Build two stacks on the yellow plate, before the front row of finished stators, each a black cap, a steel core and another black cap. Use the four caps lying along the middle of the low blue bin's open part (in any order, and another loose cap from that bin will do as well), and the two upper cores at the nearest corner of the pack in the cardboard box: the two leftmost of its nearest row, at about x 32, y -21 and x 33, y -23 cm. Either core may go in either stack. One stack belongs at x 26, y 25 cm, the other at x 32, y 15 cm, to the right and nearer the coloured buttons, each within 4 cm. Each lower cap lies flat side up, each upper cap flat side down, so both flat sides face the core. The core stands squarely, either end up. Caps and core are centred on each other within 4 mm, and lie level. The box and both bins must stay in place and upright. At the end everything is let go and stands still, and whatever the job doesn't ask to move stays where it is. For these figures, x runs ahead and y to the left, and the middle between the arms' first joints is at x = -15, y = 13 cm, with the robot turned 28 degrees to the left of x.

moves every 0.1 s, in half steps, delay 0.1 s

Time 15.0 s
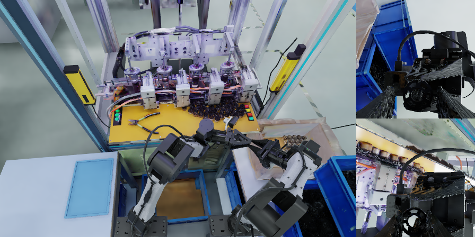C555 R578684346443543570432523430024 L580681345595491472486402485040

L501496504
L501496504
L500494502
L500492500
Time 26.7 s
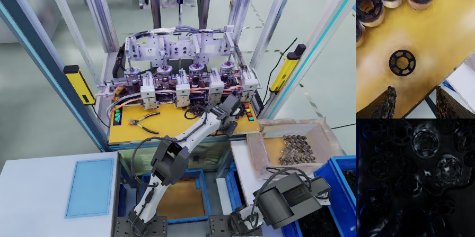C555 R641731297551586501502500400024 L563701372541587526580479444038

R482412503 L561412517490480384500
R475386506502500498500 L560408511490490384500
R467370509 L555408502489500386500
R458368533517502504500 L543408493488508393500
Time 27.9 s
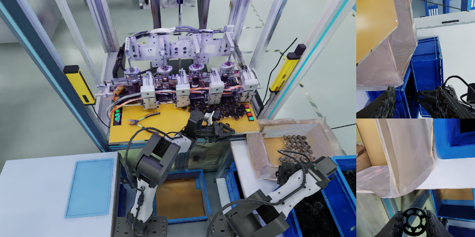C555 R608701322502589545477544413024 L567690361600509498509401487038

R364392628553528632500 L480460436511546466500
R372394613537520624500 L491468441516536473500
R380398601527512613500 L502474447519528479500
R421416569520508578500 L516480459520518483500
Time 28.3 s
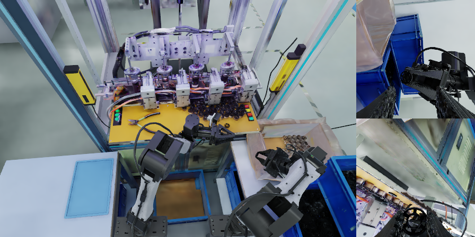C555 R586694339459566563442535426024 L566686354598496481494400492038

R460434545515506546500 L525484468520510487500
R492450528514506522500 L530486473521508489500
R501460522512504510500 L527484480521506489500
R503464520511502504500 L517484491521504489500
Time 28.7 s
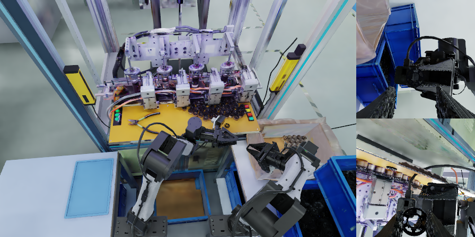C555 R578689343446552566432520429024 L569686349597494475492401492038

R505466519512502502500 L510486500519502489500
R505472517512500500500 L507488503519500489500
R504480512510500498500 L506490501517500489500
R501488508506498497500 L506490501517500489500
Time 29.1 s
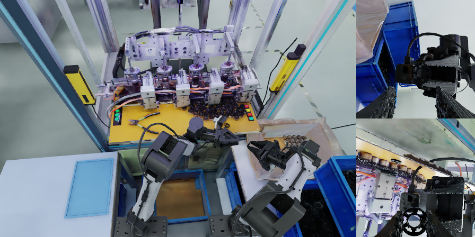C555 R579686345446549569431521431024 L570685349596494474491401491038

R501494504 L506492501517500489500
L504488499517500489500
L502484498517500489500
L502482498515500490500
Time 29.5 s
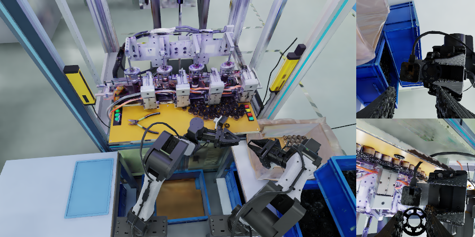C555 R579684346446548569431523431024 L570686349596493473490401490038

L500484500513500492500
L500492500508500497500
hold
hold
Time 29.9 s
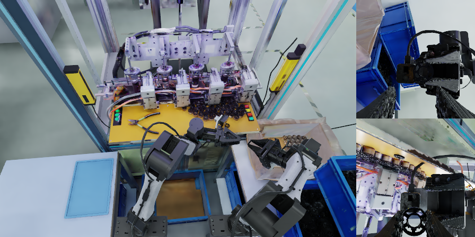C555 R579684346446548569431523431024 L570684349596491473487402484038

hold
hold
L515492494498498500500
L533486489
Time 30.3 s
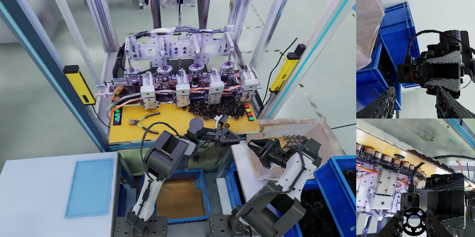C555 R579684346446548569431523431024 L570684349596491473486402483038

L542482485
L545480489
L536484497496494503500
L527486502496494503500
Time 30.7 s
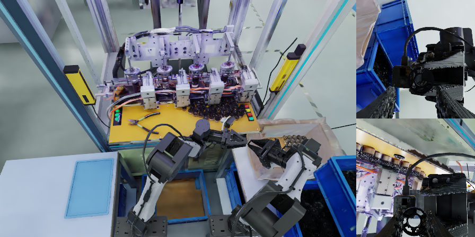C555 R579684346446548569432523431024 L577683345595491471486403483038

L517488504496494503500
L511486504
L507486505
L503486506
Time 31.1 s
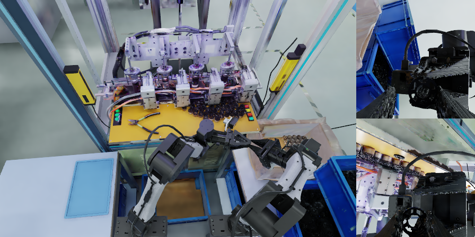C555 R579684346446548569432523431024 L580683345596492472487402484038

L503484504
L501484504
L501484504
L500484502
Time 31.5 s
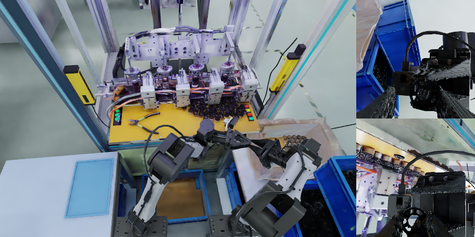C555 R579684346446548569432523431024 L580683345596492472487402484038

L500484502
L500486500
L498486500
L498490498
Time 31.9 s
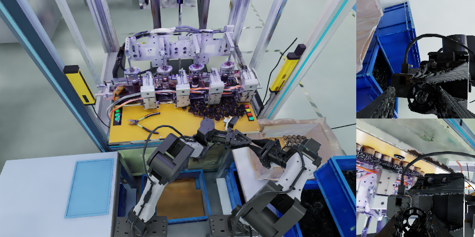C555 R579684346446548569432523431024 L580682345596492474488402485038

L500494498
hold
hold
hold
L500500498500502500481
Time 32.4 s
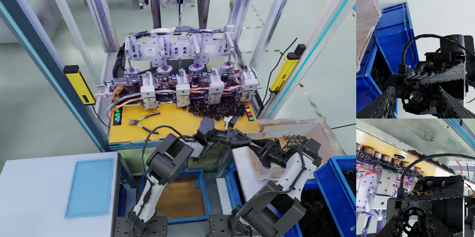C555 R579684346446548569432523431024 L580681345596492474488402484038

L500500498500502500481
L500500498500502500490
hold
hold
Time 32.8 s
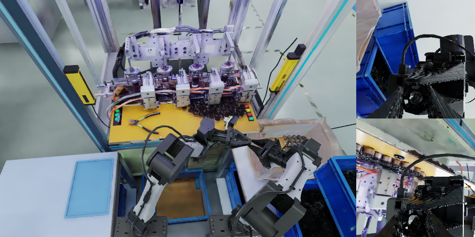C555 R579684346446548569432523431024 L580681346596492474488402484023

hold
L500500498500502498506
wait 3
R500500498500500500514
R500500498500500500512
R498500498500500500507
L500512500
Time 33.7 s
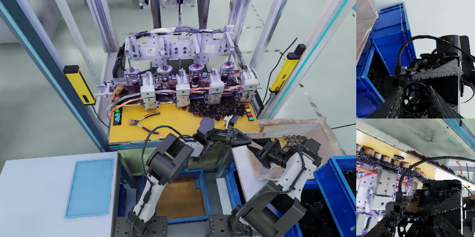C555 R579685346446548569432523431036 L580679346596490474486403483023

L500516500
L500518500497500505500
R517496479502490484500 L500518500
R534494460503478467500 L500516502
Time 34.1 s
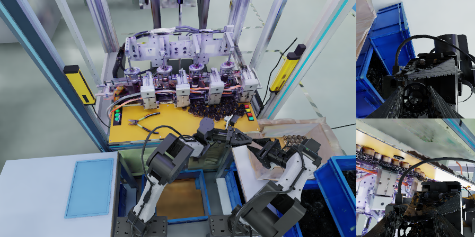C555 R579685346446548569432523430036 L580679345596490473485403483023

R557504461500460447500 L484516517501490506500
R567522463496448436500 L468518531505482507500
R567544476492428422500 L455522551512466514500
R570556483488416411500 L444518571519450519500
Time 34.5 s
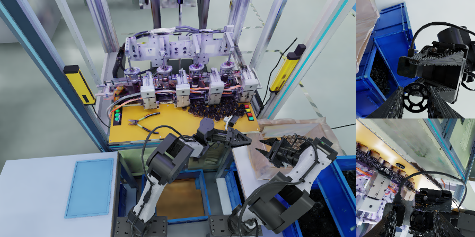C555 R588684343449561560454539421036 L579682346596493475488402482023

R580560492488404407500 L438506586531438530500
R583560497488396407500 L437506593538430539500
R587558499484390411500 L431524590539434557500
R593554500481388414500 L422546585537436569500
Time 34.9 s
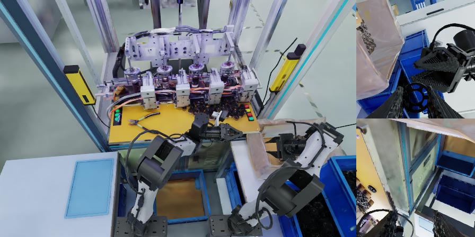C555 R600691345461584537513545412036 L572682357600506500506406468023

R598548503475384419500 L409560579535444586500
R600544507472382421500 L402556574535452594500
R601548509467388430500 L393538567538466603500
R603554511464394439500 L381528557537476610500
